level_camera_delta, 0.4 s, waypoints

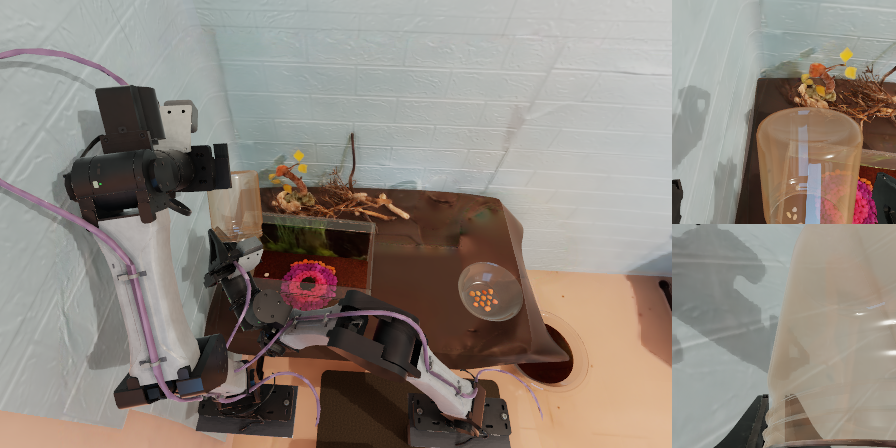R -237 609 374, -45 -41 79, 68 42 60, 8. L -235 457 416, -3 69 72, 100 -1 5, 90. Camera 914, 0 84 55, 100 0 0

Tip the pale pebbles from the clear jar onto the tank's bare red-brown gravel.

R502497499501500502496 L500500500500500500500
